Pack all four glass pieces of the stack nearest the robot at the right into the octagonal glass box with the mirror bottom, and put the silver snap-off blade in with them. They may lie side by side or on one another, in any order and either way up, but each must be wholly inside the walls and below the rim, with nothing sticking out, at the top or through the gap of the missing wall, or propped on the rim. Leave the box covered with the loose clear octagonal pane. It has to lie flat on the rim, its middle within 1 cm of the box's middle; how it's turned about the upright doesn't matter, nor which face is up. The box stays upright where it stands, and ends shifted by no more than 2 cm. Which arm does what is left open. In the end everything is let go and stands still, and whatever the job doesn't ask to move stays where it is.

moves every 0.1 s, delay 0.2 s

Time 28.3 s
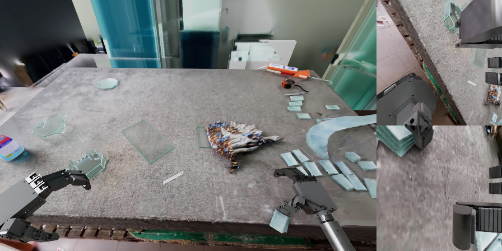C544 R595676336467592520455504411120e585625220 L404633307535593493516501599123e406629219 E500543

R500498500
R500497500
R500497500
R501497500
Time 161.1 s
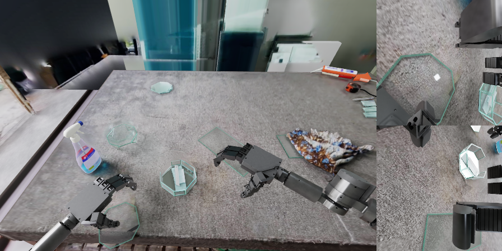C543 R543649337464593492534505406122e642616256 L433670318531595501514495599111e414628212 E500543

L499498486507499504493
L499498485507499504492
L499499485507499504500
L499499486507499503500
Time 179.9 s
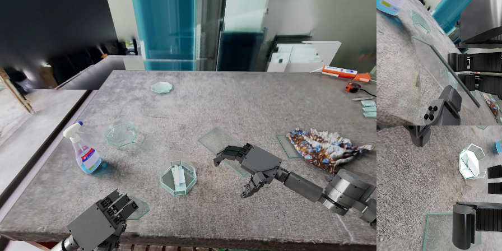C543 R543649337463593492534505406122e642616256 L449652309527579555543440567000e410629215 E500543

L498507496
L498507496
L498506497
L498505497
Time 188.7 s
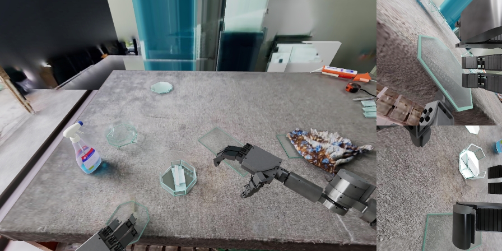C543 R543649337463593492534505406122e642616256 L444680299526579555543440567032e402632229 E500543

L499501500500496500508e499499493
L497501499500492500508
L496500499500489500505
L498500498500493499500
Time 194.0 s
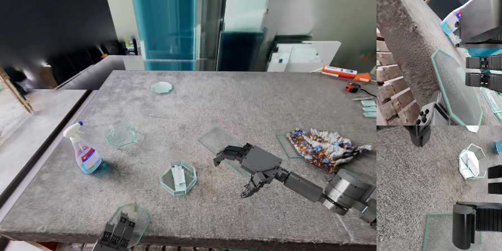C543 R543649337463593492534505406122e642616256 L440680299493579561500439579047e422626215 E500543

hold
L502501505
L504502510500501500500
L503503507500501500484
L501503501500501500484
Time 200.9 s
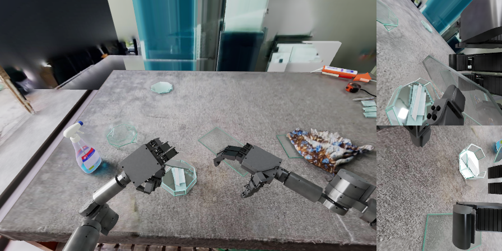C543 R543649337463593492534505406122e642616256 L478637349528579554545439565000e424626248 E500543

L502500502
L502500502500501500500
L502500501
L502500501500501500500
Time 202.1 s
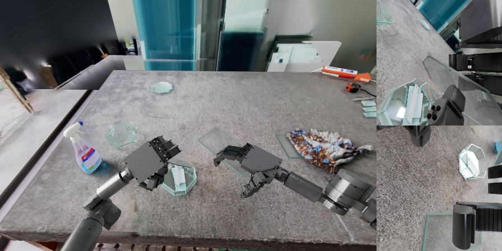C543 R543649337463593492534505406122e642616256 L481637351530579553548439564000e423626252 E500543

hold
hold
hold
hold
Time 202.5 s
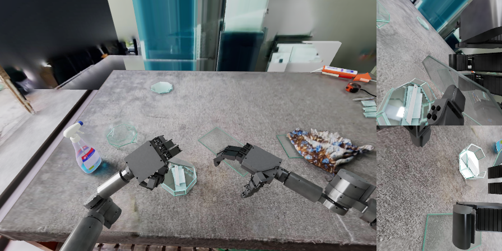C543 R543649337463593492534505406123e642616256 L481637352531579553548439563000e423625253 E500543

L503505502502499503500
L507510503505498505500
L508511503505499505500
L507510503505499505500
L504505502503499503500
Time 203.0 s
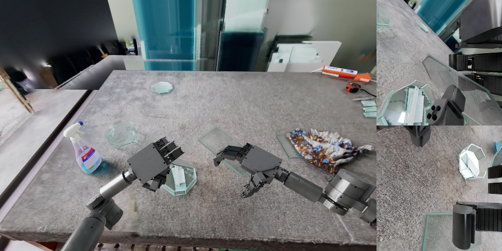C543 R543649337463593492534505406123e642616256 L483640353526578557550439561000e423625254 E500543

L504506501502499503500
L504508503504499504500
L505508503504499504500
L505507502503499503500
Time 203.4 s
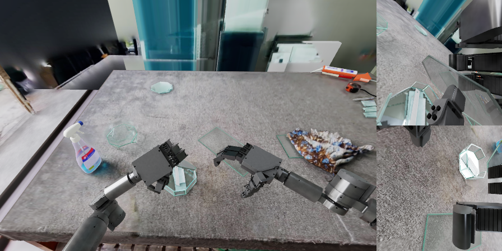C543 R543649337463593492534505406123e642616256 L485643354520576562553438558000e424625255 E500543

L504507502503499503500
L504506502503499503500
L503504501
L503504501501500502500
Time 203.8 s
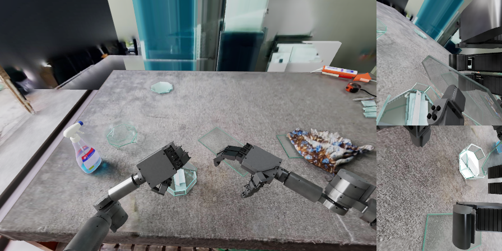C543 R543649337463593492534505406123e642616256 L487646355515573566555438556000e424624256 E500543

L502504502502499503500
L503504501502499502500
L503504501502500502500
L502504501
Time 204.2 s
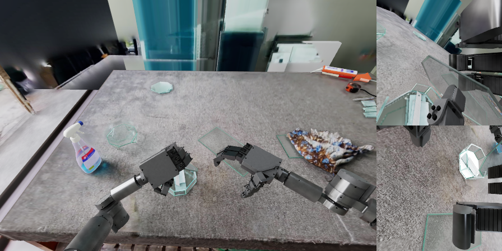C543 R543649337463593492534505406123e642616256 L487647355512572568557439555000e425624257 E500543

L502503501501499501500
L502503501502499501500
L501502501
L501502500501500501500
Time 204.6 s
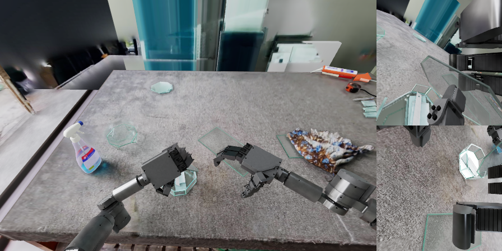C543 R543649337463593492534505406123e642616256 L488648356510571570557439554000e425623258 E500543

L501502500
L501503501501499501500
L502503501
L502503500500500501500
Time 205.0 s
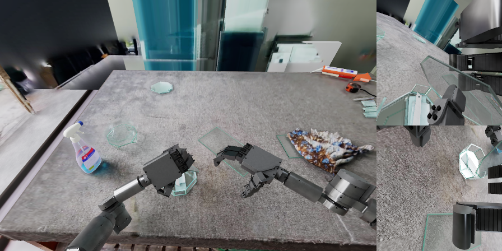C543 R543649337463593492534505406123e642616256 L489649356509570571558438553000e425623258 E500543

L501502500501500502500
L501502501
L501503501
L502503501501500501500
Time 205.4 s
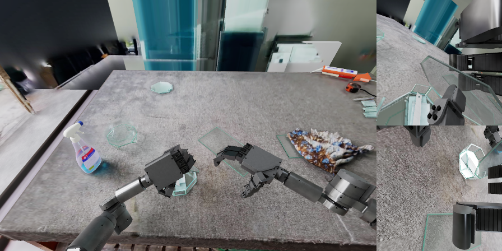C543 R543649337463593492534505406123e642616256 L490650356507569572559439552000e425623259 E500543

L501502500
L500501500
hold
hold
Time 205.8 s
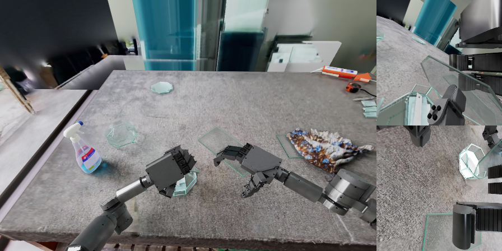C543 R543649337463593492534505406123e642616256 L490651357507568573560439552000e425622259 E500543

hold
L501501500500500501514
L500501500500500500506
hold
hold
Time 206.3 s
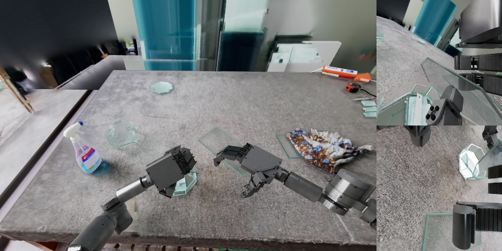C543 R543649337463593492534505406123e642616256 L490651357506568573560439552006e425622259 E500543

L500500500500500500506
hold
hold
hold
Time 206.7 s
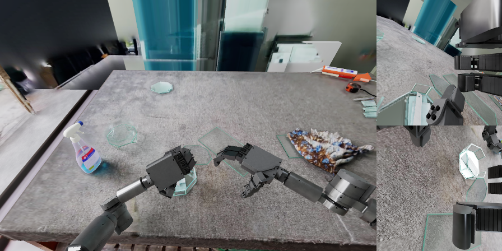C543 R543649337463593492534505406123e642616256 L490651356507568573560439552001e425622259 E500543

L501500500500500500505
L500501500500500500505
L500501500500500500505
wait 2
L499501499
L499502499
L499502499
L499502499
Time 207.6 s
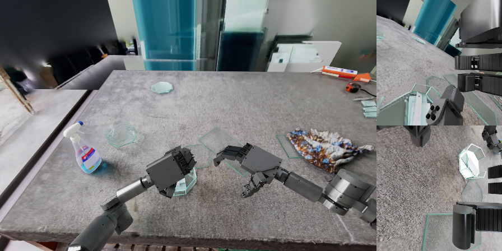C543 R543649337463593492534505406123e642616256 L490651356507568573560439552002e425622259 E500543

L499502499
L498502499
L498502499
L499502499
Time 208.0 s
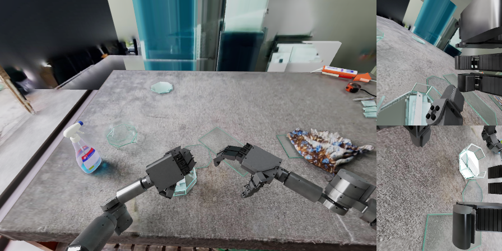C543 R543649337463593492534505406123e642616256 L490651356507568573560439552002e425622259 E500543

hold
L499502499
L499502499
L499502499501500500500
L499502499
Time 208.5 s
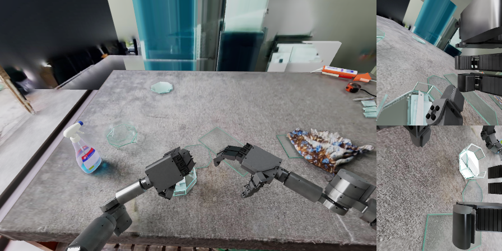C543 R543649337463593492534505406123e642616256 L489652356507568573560439552002e425623259 E500543

hold
hold
hold
hold
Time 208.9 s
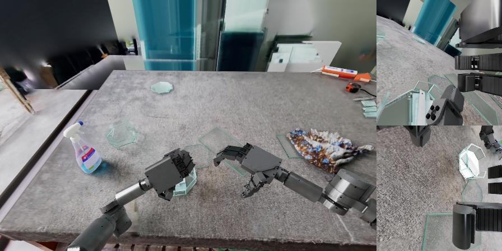C543 R543649337463593492534505406123e641616256 L489653355507568573560439551002e424623259 E500543

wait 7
B502505500
B504510500
B506514500
B507517500
B507518500
B507518500
B507518500
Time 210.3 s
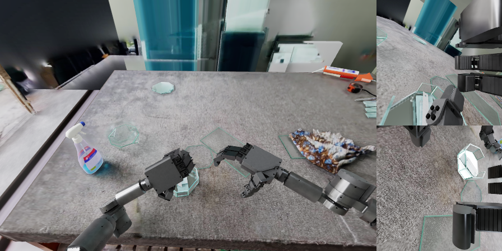C544 R542650339463593492534505406123e641617258 L488654357507568573560439551002e424623261 E500543

B508518500
B508518500
B508518500
B508518500
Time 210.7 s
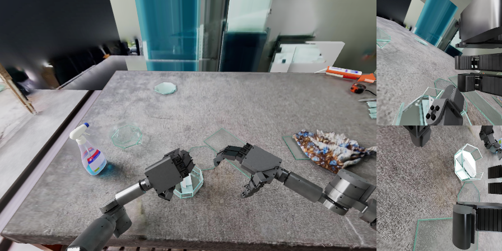C544 R540650337463593492533505406123e638617255 L486654356508568573561439551002e421624260 E500543

B506514500
B504509500
B502505500
hold
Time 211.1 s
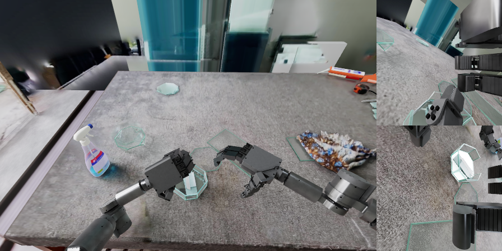C544 R544650340463593492534505406123e642617258 L490653359507568573560439551002e425623263 E500543

hold
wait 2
R499501506500502500500 L496498496499498498510
R498502511500504500500 L492496493497497497510
R498503513500504500500 L491497492496497497505
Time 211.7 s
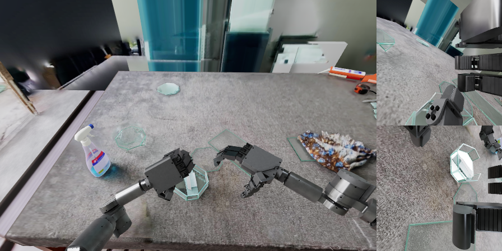C544 R544650340463593492533505406123e642617259 L490653358507568573559438552007e426624261 E500543

R498502514500504500500 L490496493497497498500
R497502514500505500500 L490496492497498498500
R497502514500505500500 L490496492497498497500
R497502514500505500500 L491496492497497497500
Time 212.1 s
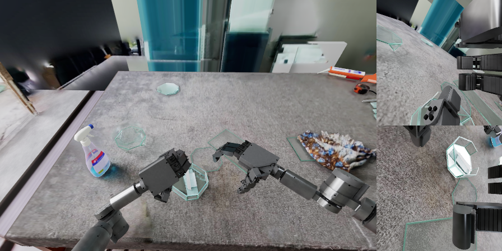C544 R543651345463593494527505404123e639619259 L486651355507571570555438556011e426625255 E500543

R498501509500503500500 L494498495498498498500
R498501509500503500500 L494498495498498498511
R498502512500504500500 L492496494497497498511
R497502514500505500500 L491496492496497497505
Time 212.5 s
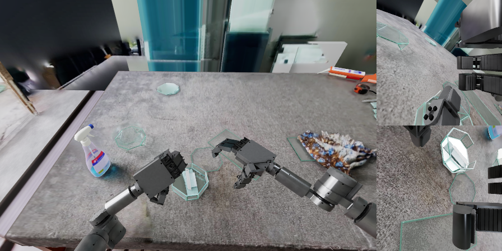C544 R542651351462593496521505402123e634622260 L483649352508573568550439561017e427627248 E500543

R497502514500505500500 L490496492496497497500
R497502514500505500500 L490496493497497497500
R498503514500505500500 L491496493497497497500
R497502514500504500500 L491495492497497498500
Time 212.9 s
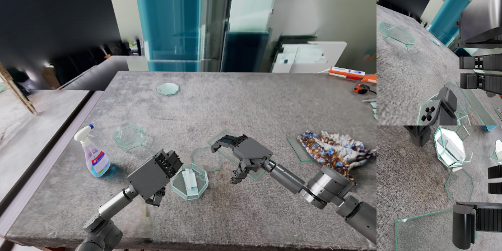C544 R541652356462593499515505401123e629623261 L479647350508576564546440566021e428627243 E500543

R498501509 L494497495
R498501509500503500500 L493499495498499498511
R498503512500504500500 L491498492497498497511
R497503513500505500500 L490496491497497498506
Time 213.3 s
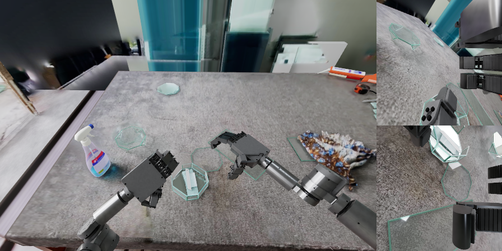C544 R540653361462593501509504401123e624625262 L476645347509579561541441570027e429627237 E500543

R497502513500505500500 L489497491497497498500
R496502513500504501500 L489497492497497498500
R497503513500504500500 L489497492497497498500
R497502511500504500500 L491498493497498498500
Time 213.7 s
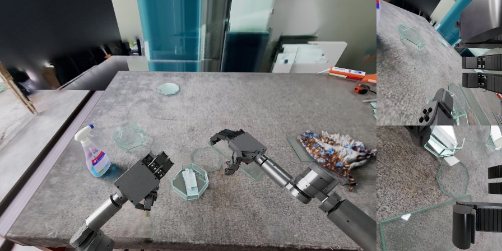C544 R539654367462593503502504400123e617627263 L471643343509581558536443574032e429626231 E500543

R497502510500503500500 L491499492497498498511
R497503510500503500500 L490499491498498499511
R497502511500503500500 L489499491498498499505
R496502510500503500500 L489499491498498499500
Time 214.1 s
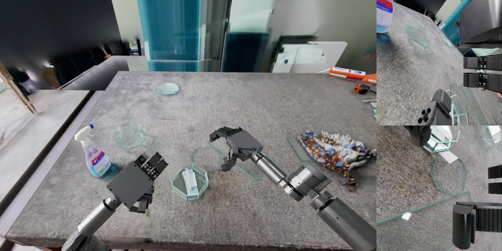C544 R538655372463593505497504400123e611627264 L467642340510583555532445577041e429626226 E500543

R497502510500503500500 L489499491498498499500
R497503510500503500500 L490500491498498499500
R497503510500503500500 L490500491498498499500
R496502509 L489500490498498499511
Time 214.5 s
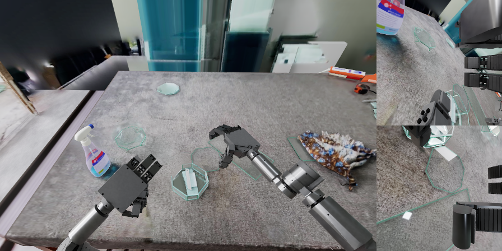C544 R537656375463593506493504400123e605628265 L463641337509584553529446579041e429625222 E500543

R496502508500502500500 L489501491498499499511
R497503507 L490502491499499500506
R497503506500501500500 L490501491499498500500
R497503507501502500500 L489501490
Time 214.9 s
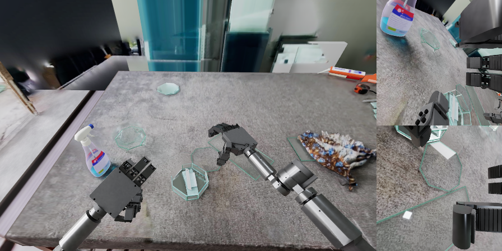C544 R535657379463593508490504401123e599627266 L458641333509585551527448581050e428624218 E500543

R496503508 L489501490499499500500
R496503507500502501500 L489502490499499500500
R498501506 L492502493
R497502505 L493501493499499500511e503497495
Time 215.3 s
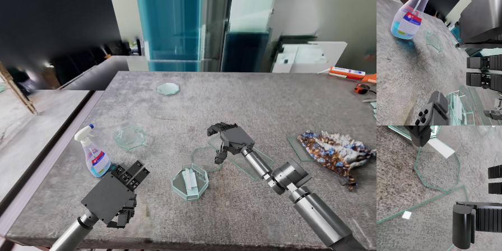C544 R534659382464593509487505401123e593626267 L454642329508586550525450583051e428623214 E500543

R497502506500501500500 L491501491498499500511e503497493
R496503505 L489502490499499500505
R497503505500501500500 L489502491499498500500
R497503506 L490502491
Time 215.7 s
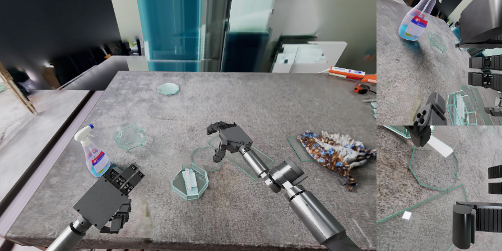C544 R533659384463593510485504401123e588625268 L450642325508587549524451584060e428622211 E500543

R496503506500501500500 L490502491
R496503506 L489502490499499500500
R497502505500501500500 L491502491
R497502506 L492502492499499501510
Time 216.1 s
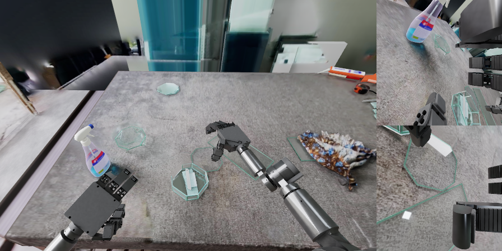C544 R532661387464593510484504401123e583622270 L445643321507588548522452585060e426621207 E500543

R497502506500502500500 L491503491499499501510
R496502506 L490503490499499500505
R496503506 L490503490
R496502506500501500500 L490503490499499500500
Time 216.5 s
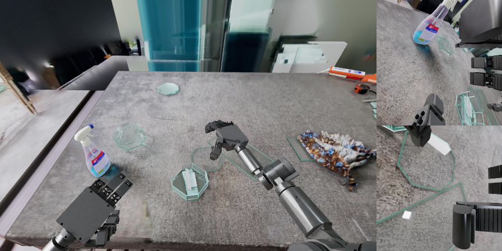C544 R531662389464593511482505402123e579619273 L441644317505588547521453586069e425620204 E500543

R496502506 L490503490
R495502506500501501500 L490503490499498500500
R497501505 L492502492
R498500502 L493504492499499500507
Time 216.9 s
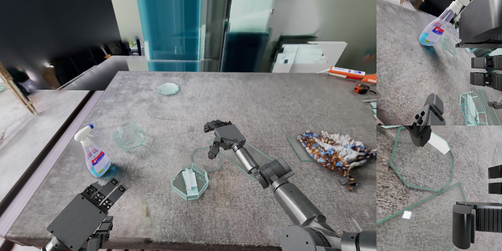C544 R530663392465593511481505402123e576616276 L437645314505589546520454587069e424619201 E500543

L493506491499499500507
L493507490
L493507489
L492506489500499500500
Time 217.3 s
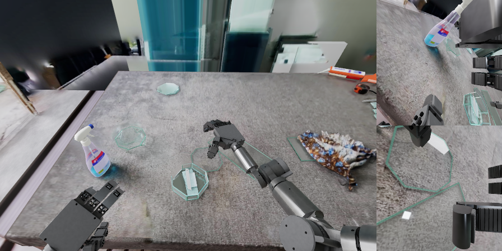C544 R529664392465593512480505402123e575614278 L434647309504589545518455588075e423618198 E500543

L492506489
L493507490500499500500
L495506493
L496505493499499500505
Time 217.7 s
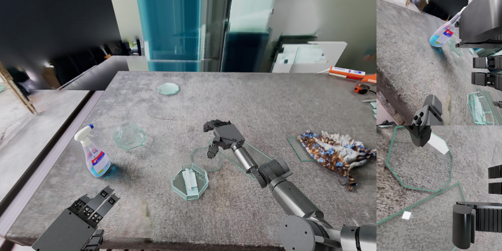C544 R529664392464593512480505402123e575614278 L431649306503589545517455588075e422617196 E500543

L496505493499499500505
L496506493
L497506494
L498505494
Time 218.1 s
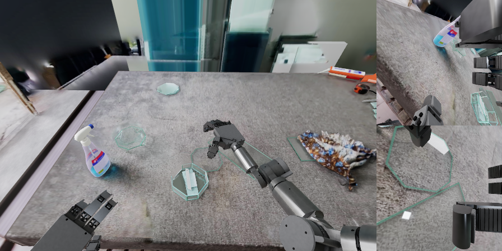C544 R529664392464593512480505402123e575614278 L429651303503590544516456588078e422616195 E500543

L497504495500499500500
Re505503500 L497504496
Re505503500 L498504496
L499503496
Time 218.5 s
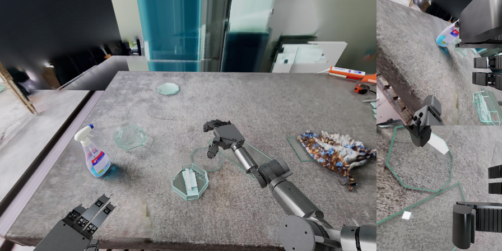C544 R529663393465593512480505402123e575614278 L428653300502590544516456588078e421616194 E500543

L499503497
L498503497
L498502497
L499502497500499500500
